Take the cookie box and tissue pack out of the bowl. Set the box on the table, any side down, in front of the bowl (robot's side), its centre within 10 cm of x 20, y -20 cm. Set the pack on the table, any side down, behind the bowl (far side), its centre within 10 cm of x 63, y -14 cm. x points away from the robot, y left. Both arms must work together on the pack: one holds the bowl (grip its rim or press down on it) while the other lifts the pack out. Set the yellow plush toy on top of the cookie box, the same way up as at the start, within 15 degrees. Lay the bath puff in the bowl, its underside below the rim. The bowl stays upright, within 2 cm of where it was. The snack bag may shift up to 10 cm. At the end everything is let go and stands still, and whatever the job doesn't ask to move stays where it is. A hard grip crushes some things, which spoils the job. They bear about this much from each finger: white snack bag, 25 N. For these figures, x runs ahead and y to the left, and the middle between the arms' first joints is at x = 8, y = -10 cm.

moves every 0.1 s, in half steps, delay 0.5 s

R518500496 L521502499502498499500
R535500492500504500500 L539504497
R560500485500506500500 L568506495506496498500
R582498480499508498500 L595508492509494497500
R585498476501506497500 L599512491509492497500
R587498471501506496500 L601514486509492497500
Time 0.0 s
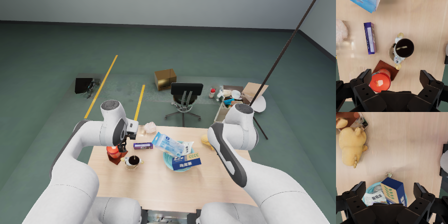C551 R572691340497600498491498400085e565605223 L444691345499600500496500400085e440606226

R589498469501506496500 L600516482511492494500
R592498466499506496500 L602516481511492494500
R568500472 L576514482509494495500
R570500471499504498500 L576512482509492495500
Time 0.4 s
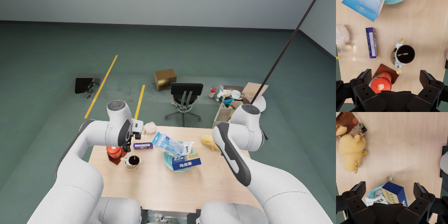C551 R581691339496600499486498401085e564605222 L453691345498600502498502400085e441606226

R575498472499504496500 L583512482511492494500
R587498469499504496500 L593514482511490494500
R570498475 L576514482509494495500
R572498477499504496500 L579516483509494495500
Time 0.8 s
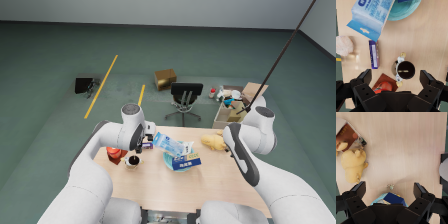C551 R592691336497600500482499402085e563605222 L466692344499600506500506400085e441606226

R577498479499504496500 L582516486508492493500
R589500477497506497500 L595518486508490493500
R574502482 L576520486504492494500
R579506483497504497500 L580522487504494494500
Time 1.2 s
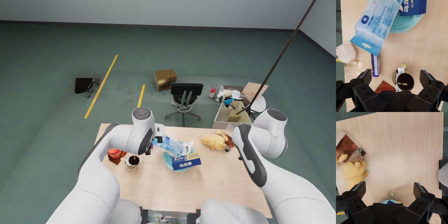C551 R603690332497600500477500403085e563606221 L479693343499599511503511401085e441606225

R584508485495504498500 L588522490504494494500
R594508484494504496500 L603522491504492492500
R578508487495504498500 L587520493502494493500
R578508487495504498500 L592520491500494494500
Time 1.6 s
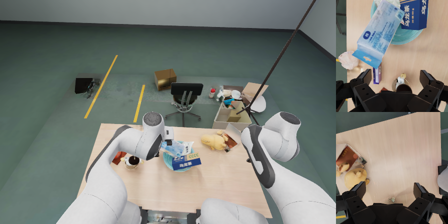C551 R612689329498600501474501403085e562606222 L488693342500599515506515401085e441607225

R578508487494504496500 L597522491502492493500
R586508485494504496500 L607522490502492493500
R570508488494502496500 L588522490500494494500
R566508488495502498500 L589528488500494494500
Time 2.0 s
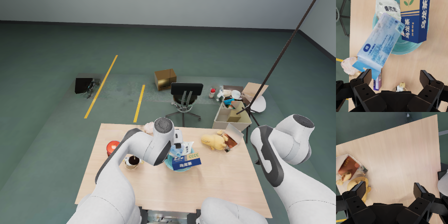C551 R624689326498600502470501405085e563604224 L500695340500598521509521403085e443606226

R564508488495502498500 L589534488502492493500
R567508487495502498500 L597540485502492493500
R555508489494500496500 L574534489501494496500
R552508490494500496500 L571542486501494496500
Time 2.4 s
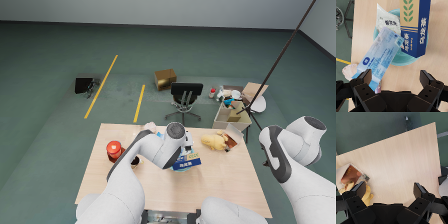C551 R633689324498600502466501406085e564603227 L512696339501597524511524404085e446605229

R545508490494500496500 L569548484503492497500
R547508490 L574558480505492496500
R539508490 L559548486504494499500
R535508492 L553554488502494499500
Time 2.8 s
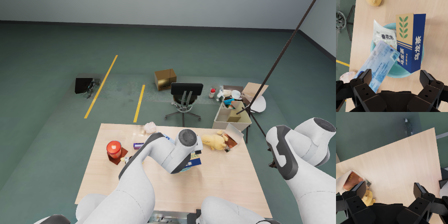C551 R640689323498600502464501407085e565602230 L524700335503596527514526405085e449603233

R532508493 L549556495501494497500
R530508494 L548560498503494497500
R526508495 L537550497
R523508494 L529548503
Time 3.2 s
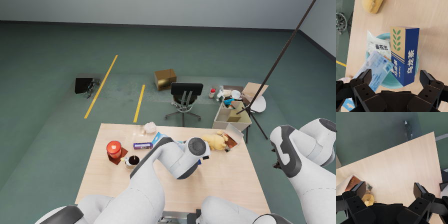C551 R644689322499600502462501407085e566601232 L533706332503595530518529406085e453603236

R520508495 L522542507
R520508495 L517540511
R517508494 L516538509
R517508494 L517534505
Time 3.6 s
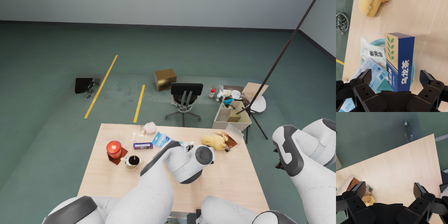C551 R646689321499600502462501407085e567601233 L538713330503594533520532407085e458602240

R516508497 L516524503
R512506498 L515522501
R506504500 L513522502
L512526504
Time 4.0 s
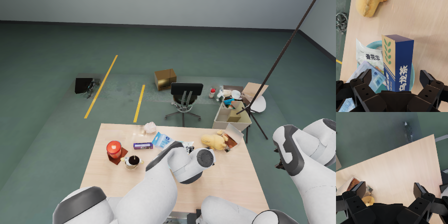C551 R646689321499600502463501407085e567601234 L539718332502594534521533408085e461602245

L511526502
L511522502
R497496499 L513516500494500496500
R497498499 L512512498495500498500
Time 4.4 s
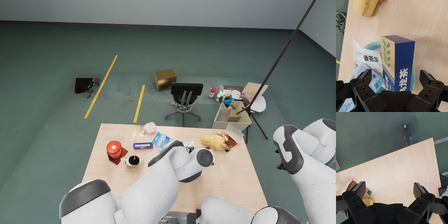C551 R648690321500600500464500407085e568600235 L540720332502594533521532408085e462601248

R497498499 L511508496
R497498499 L511508496
R497498499 L509508497
R497498499 L509508497
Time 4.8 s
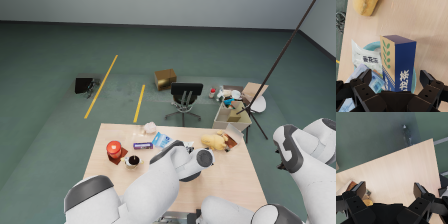C551 R649690321500600499464499407085e568600236 L540722333502594534521532408085e463601250

R497498499 L506506498
R497498499 L504504499
R497498499
R497498499
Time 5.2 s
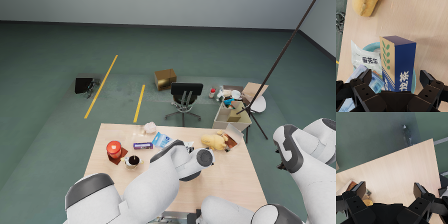C551 R649690321500600499464499407085e568600236 L541723333502594533521532408085e463601251

R497498499
R497498499
hold
hold
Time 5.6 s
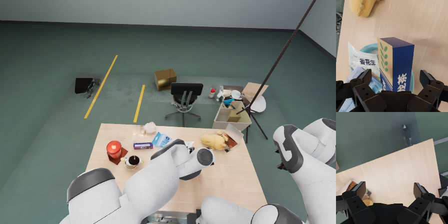C551 R649690321500600499464499407085e568600236 L542724333503595531521530407085e463601254

R497502499
R497502499
R497502499
R497502499
R497502499
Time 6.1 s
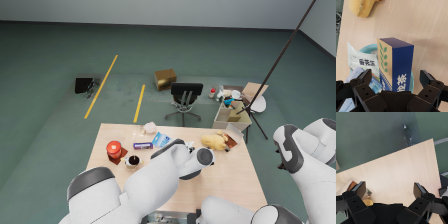C551 R649690321500600500464500407085e568600235 L542724333503595531521530407085e463601255

R497502499
R497502499
R497502499
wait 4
L499510503
L500522506
L500534511
L498544513
L501548515
L505548513492500494500
L510538509490500491500
L513528508490500491500
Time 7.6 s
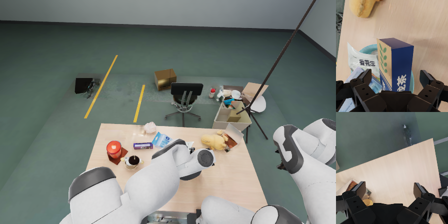C551 R648690321500600500464500407085e568600235 L542725333502594534520533408085e465601255

L515518505493500492500
L514514504494500494500
L514506504494500494500
L513498506495500493500
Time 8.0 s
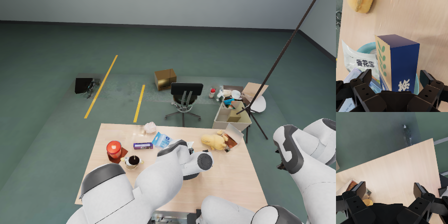C551 R648690321500600500464500407085e568600235 L540732336500593536520535409085e469602258

L511492513496502495492
L509488518496502495492
L508486523496502495484
L507484527496502495491
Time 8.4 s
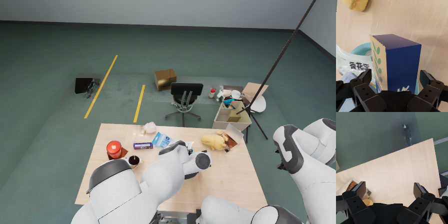C551 R648690321500600500464500407085e568600235 L541737336501594534521533408085e472603261

L509484526496502495484
L511482526496502495492
L514482523496502495487
L515484518496504495494
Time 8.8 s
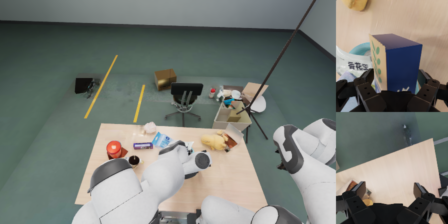C551 R648690321500600500464500407085e568600235 L540737337501594534522533408076e473604262

L515484514496504495484
L516482509496504495490
L517478507496504495460
L517476505496504495460
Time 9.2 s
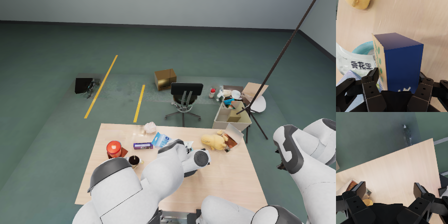C551 R648690321500600500464500407085e568600235 L539737339501594534522533408059e473604262

L517458500496504495460
L517442494496504495460
L516432486494504496460
L516446479490502497490
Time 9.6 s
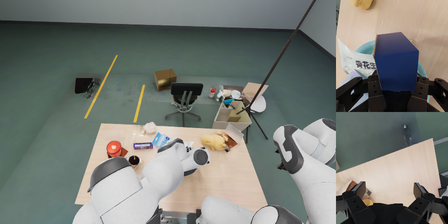C551 R648690321500600500464500407085e568600235 L539736340501594534522533408043e473603262

L513450472488500496490
L511452471487500498490
L510446467487500498490
L511452454484504503490
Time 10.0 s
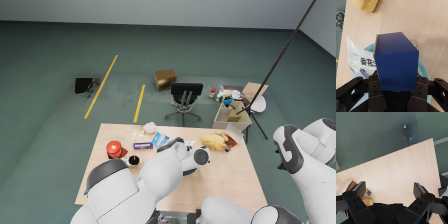C551 R648690321500600500464500407085e568600235 L540730341502593537521536409042e470602260

L512456443484508508490
L516470424479510512490
L518482411475512513490
L521492408470512513490
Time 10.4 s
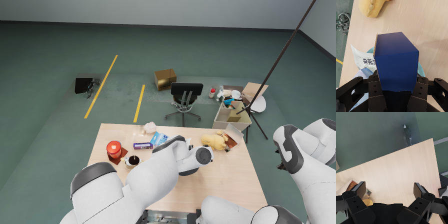C551 R648690321500600500464500407085e568600235 L541723337503594534523533408042e463600257

L520500406467512514490
L521502404465512514490
L526504398462512513490
L525506421467512508490
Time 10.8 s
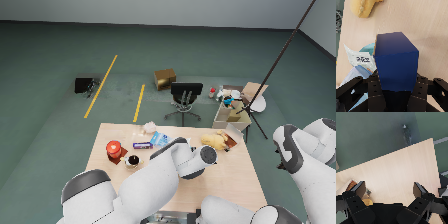C551 R648690321500600500464500407085e568600235 L543718328500596528519527406042e460600252

L530512415462512507490
L531516408458512508490
L533518395453512510490
L536540396452512508490
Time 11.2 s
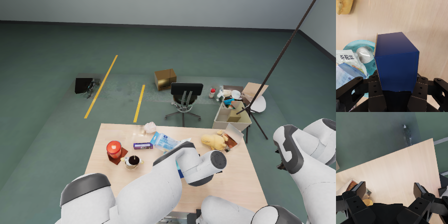C551 R648690321500600500464500407085e568600235 L545718315492598519514520403042e460600251

L534562405456508507490
L529566426461506505490
L522576448467502503490
L522578467470502500490
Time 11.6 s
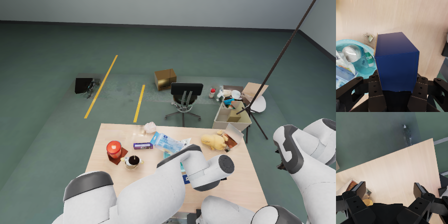C551 R648690321500600500464500407085e568600235 L546719305486598511509513401042e460600254

L519576481477500500490
L516560484480500498490
L516554484483500500490
L514546486485500499490
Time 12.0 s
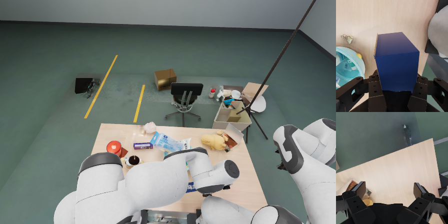C551 R648690321500600500464500407085e568600235 L548726295482598502505503400042e462600268

L513542489489500500490
L513538489489500500490
L511536488489500500490
L511530488489500500490
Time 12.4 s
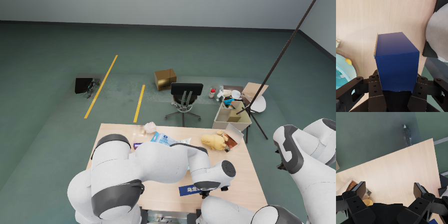C551 R648690321500600500464500407085e568600235 L549735295483598497505498400042e464603282

L511530488489500500490
L509532490489500500490
L509534490490500501490
L507534489490500501490
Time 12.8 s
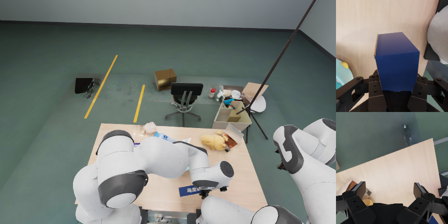C551 R648690321500600500464500407085e568600235 L549738295483598497505498400042e465604286

L509528488487500500490
L511524488487500500490
L509520490489500500490
L509518490490500501490
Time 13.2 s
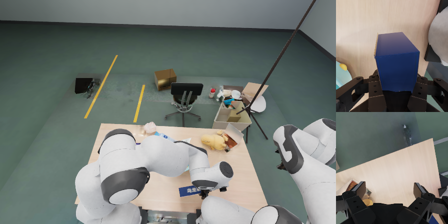C551 R648690321500600500464500407085e568600235 L549740295483599497505498400042e466605288

L509518490490500501490
L509516490492500501490
L508512493492500501490
L507508495
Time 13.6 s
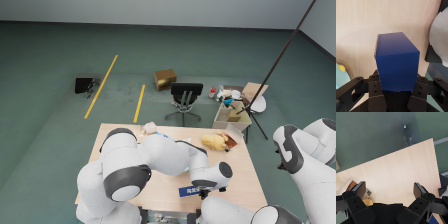C551 R648690321500600500464500407085e568600235 L549742295483598496505497400042e467606290

L504502499
hold
L498494501
L496494501
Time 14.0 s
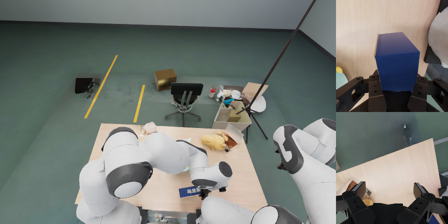C551 R648690321500600500464500407085e568600235 L550744294483598493506494400042e468607292

L494494502
L492494503
L493494505
L495494504
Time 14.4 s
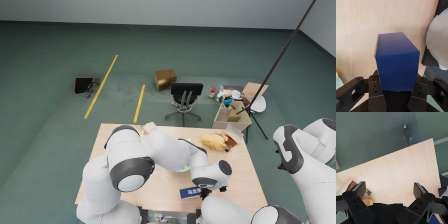C551 R648690321500600500464500407085e568600235 L551745293483598491506491401041e469609295

L495494504
L497494503
L497494503
L497496503
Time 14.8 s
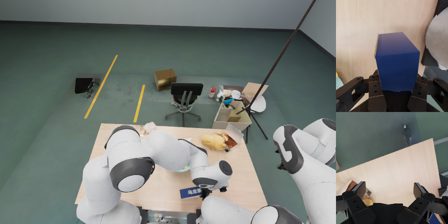C551 R648690321500600500464500407085e568600235 L551745293483598491506491401041e469609295

L496496501
hold
L497500497
L497502497
L497504497
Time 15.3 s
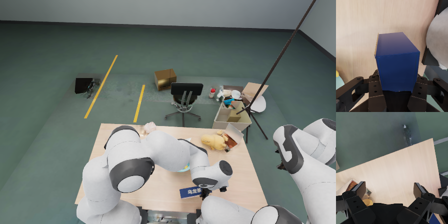C551 R648690321500600500464500407085e568600235 L551744294483598491506492400041e468609294

L497504497
L497504497
hold
hold
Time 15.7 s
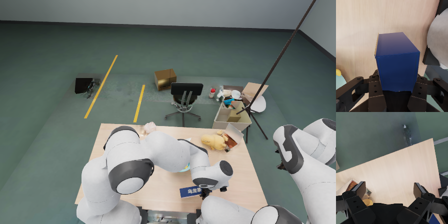C551 R648690321500600500464500407085e568600235 L551743294483598492505493400041e468608293

hold
hold
hold
L501512502497504503490
L499526503496506508490
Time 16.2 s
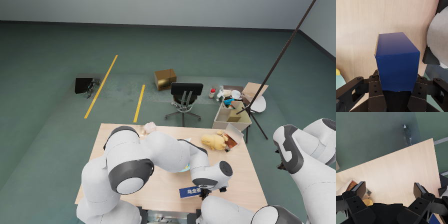C551 R648690321500600500464500407085e568600235 L550744294482598492505493400041e468608293

L499536503496510512490
L500542500495510515490
L508542497492510513490
L514536497491508510490
L517534500493506509490
L516534503494506508490
L514532504494506508490
L513532502496506506490
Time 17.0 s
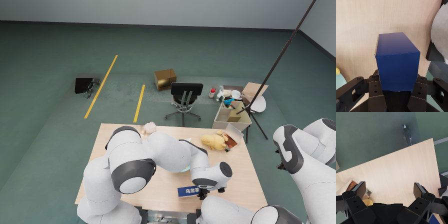C551 R648690321500600500464500407085e568600235 L548746294478597493503494400041e470609294

L513534502495504504490
L513530502
L513526502
L516522503499502503529
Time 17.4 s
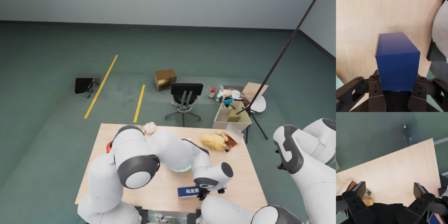C551 R648690321500600500464500407085e568600235 L548750294474596492501491400041e473612298

L516518503499502503529
L516518503499502503529
L515518501499502503521
L513518500497502503508
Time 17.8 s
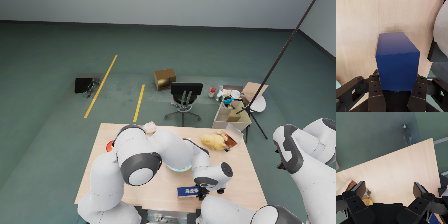C551 R648690321500600500464500407085e568600235 L547751294473596491500490400041e474613299

L507516495
L502512495
L501506497
hold
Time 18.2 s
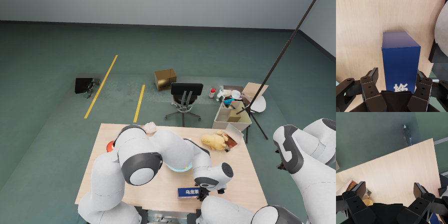C551 R648690321500600500464500407085e568600235 L548752295473596492499491400070e474614300

L498494501
L498492501
L496494501
L496494501
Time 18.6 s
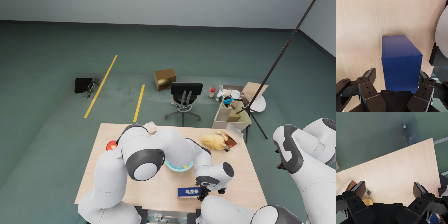C551 R648690321500600500464500407085e568600235 L549754294472595490498489401070e476617303

L496494501
L496494501
L496494501
L496494501
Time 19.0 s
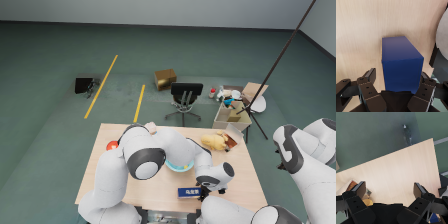C551 R648690321500600500464500407085e568600235 L550754294472595489499489401070e476617303

L496494501
L494496502
L494498502
L494500500
L495502498
L495502498
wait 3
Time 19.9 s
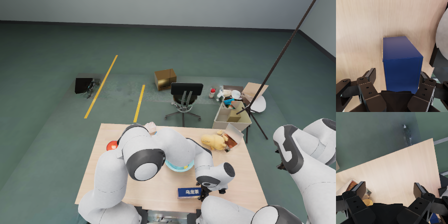C551 R648690321500600500464500407085e568600235 L550754294472595490499490401070e476617303

hold
hold
L503476501
L502452499
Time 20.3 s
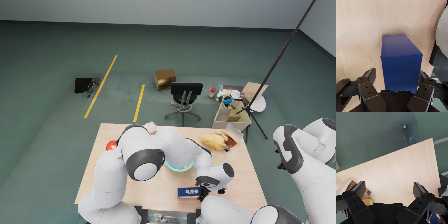C551 R648690321500600500464500407085e568600235 L549754294471595491498490401070e476616302

L502422499
L497400499
L500392517497502499515
L504394535497504497515
L510422560496506495513
L521448577493508492500
L527472584490510491500
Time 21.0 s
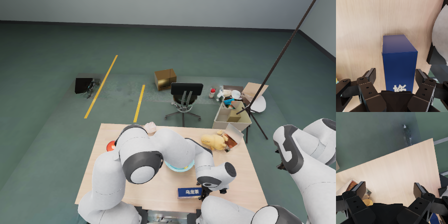C551 R648690321500600500464500407085e568600235 L550748294472596491500491400070e474614299

L523488560487508494500
L526496563487508494500
L534500566487508492500
L542504578487510492500
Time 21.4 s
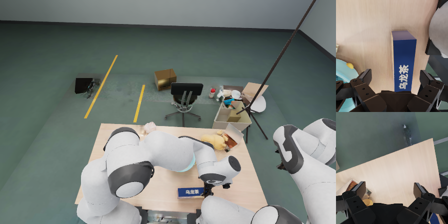C551 R648690321500600500464500407085e568600235 L551733302475597496498495400085e468607291

L538508567487510492500
L540512573487510492500
L542516578487512492500
L546516588488512491500
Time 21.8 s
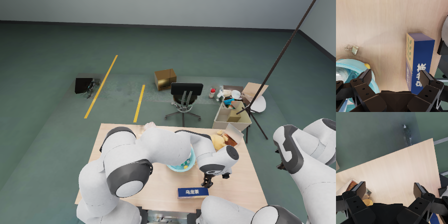C551 R648690321500600500464500407085e568600235 L553731311478597496497495400085e467607292

L540516573489510493500
L539516575489510493500
L541516579489512493500
L543516591488512491500
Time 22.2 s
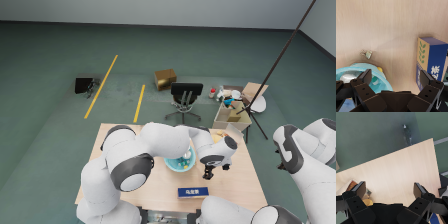C551 R648690321500600500464500407085e568600235 L556729321482598496494495400085e467609295

L537516576489510493500
L537520580489510493500
L537522582491512493500
L541520592491512493500
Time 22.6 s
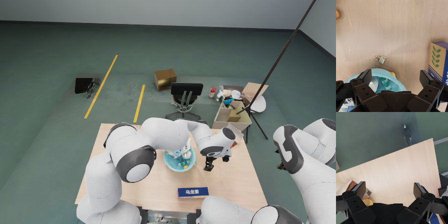C551 R648690321500600500464500407085e568600235 L561729332486599496491494401085e468612301

L535520577492510494500
L539522580492510494500
L540524583492512494500
L543524593491512493500
